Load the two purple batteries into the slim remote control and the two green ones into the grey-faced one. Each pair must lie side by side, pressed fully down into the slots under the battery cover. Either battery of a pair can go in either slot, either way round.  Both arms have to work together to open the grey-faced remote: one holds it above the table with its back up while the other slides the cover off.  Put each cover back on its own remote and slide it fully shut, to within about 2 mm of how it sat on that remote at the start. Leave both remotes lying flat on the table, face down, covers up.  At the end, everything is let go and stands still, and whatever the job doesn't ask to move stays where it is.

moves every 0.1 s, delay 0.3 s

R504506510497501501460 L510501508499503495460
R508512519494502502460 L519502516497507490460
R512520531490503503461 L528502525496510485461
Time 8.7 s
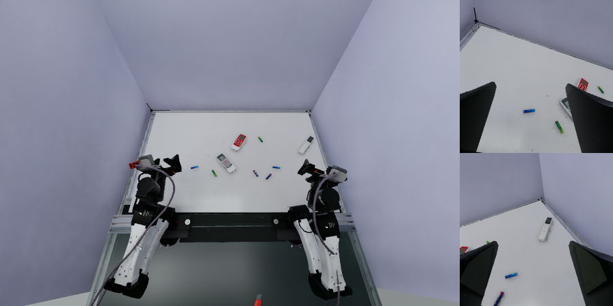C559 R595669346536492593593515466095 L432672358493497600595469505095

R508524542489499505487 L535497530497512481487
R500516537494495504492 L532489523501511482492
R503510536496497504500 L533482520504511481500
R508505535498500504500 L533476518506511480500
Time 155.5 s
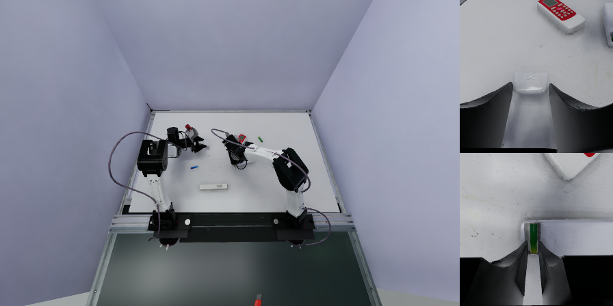C559 R510732382489588547596497529013 L467725414588521542542505409048

R500459501503500503500
R509456510505499504500
R519457518506498504500
R529465526507496504515
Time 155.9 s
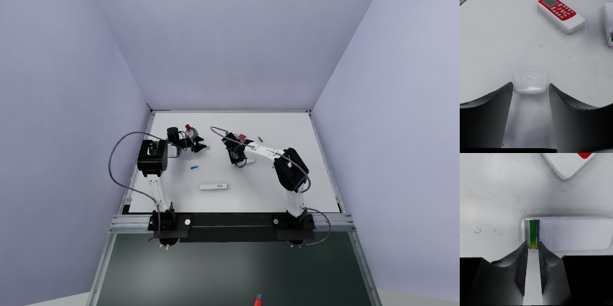C559 R510729382490589545596496529013 L467725414588521542542505409048

R533472530508495504515
R526478526508494504511
R523483526509492504500
R522487526509491504500
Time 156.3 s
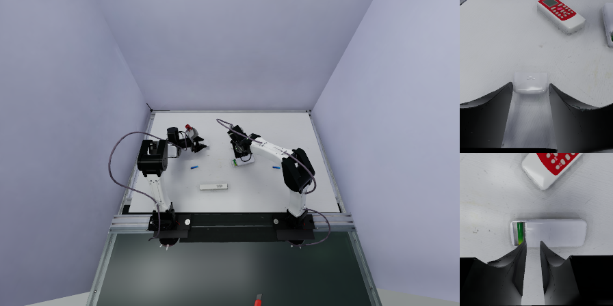C559 R517720387488587548596497528022 L467725414588521542542505409048

R525489529510491505500
R518489523509493504500
R517488524510492505500
R516488526511491505500
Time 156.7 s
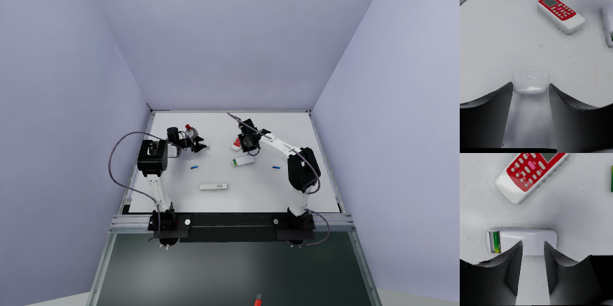C559 R527718396485585550595498531028 L467725414588521542542505409048

R521489530512491506500
R517490525510493505500
R518492527511493504500
R516496527510492504500
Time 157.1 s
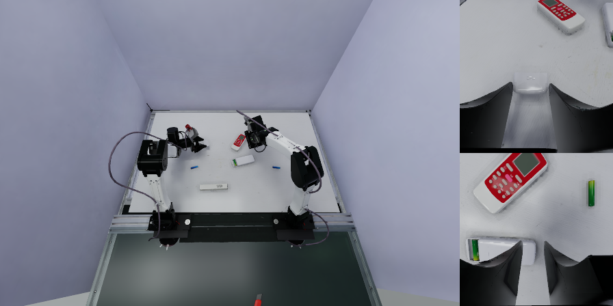C559 R535719403481583553593499536028 L466725414588521542542505409048

R520500531510491504500
R515503524508493503500
R515507524508493503500
R509506522508493503500
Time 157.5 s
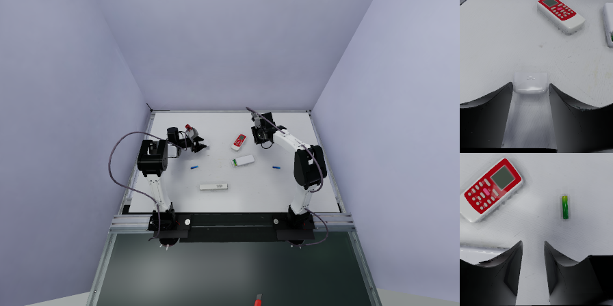C559 R543718411477579558592499538028 L466725414588521542542505409048

R507506523509492504500
R507507521508493503500
R506503517507495503500
R500503513507495503500
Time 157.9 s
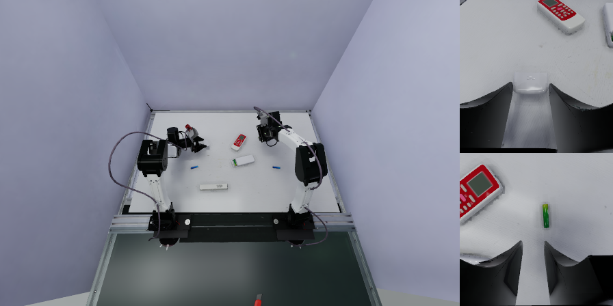C559 R551721417474576559591499541028 L466725414588521542542505409048

R495503510506496503500
R494505509506496502500
R496508506504497502500
R497510505504498502500
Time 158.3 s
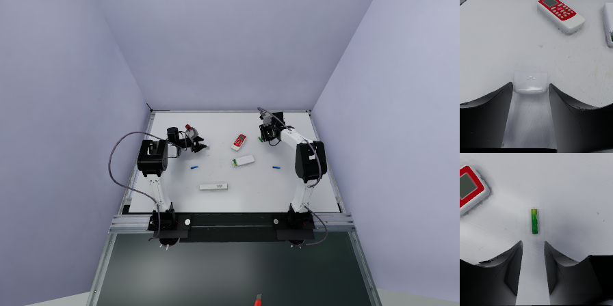C559 R554724421472575560590499543028 L466725414588521542542505409048

R498510504503498502500
R498510504504498502500
R497507503503498502500
R497504503503498502500
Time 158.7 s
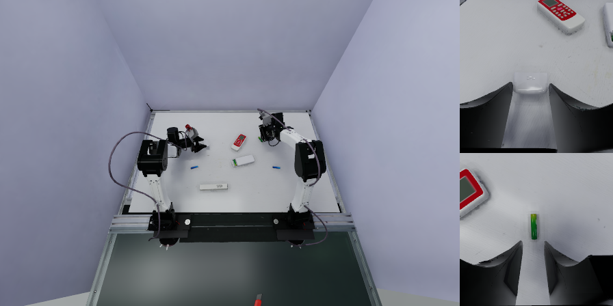C559 R554726422471573561590499545028 L466725414588521542542505409048

R496501503503498502500
R496500503504498501500
R496500503504498501500
R496500502504498501500
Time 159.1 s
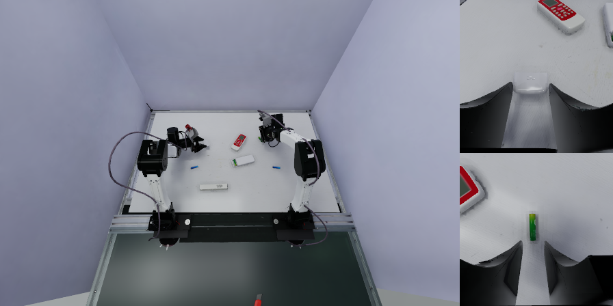C559 R554728422470573561589499545028 L466725414588521542542505409048

R497500501503498501500
R497499501
R498498501
R498498501
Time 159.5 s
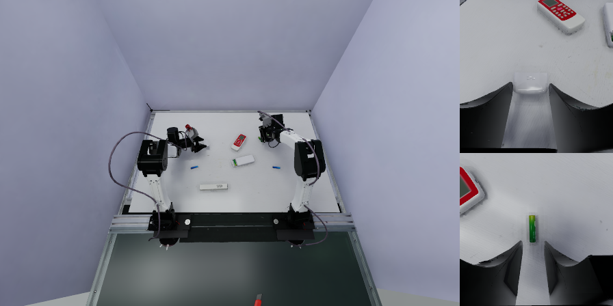C559 R554728423470572562589498545028 L466725414588521542542505409048

hold
hold
hold
R499504500
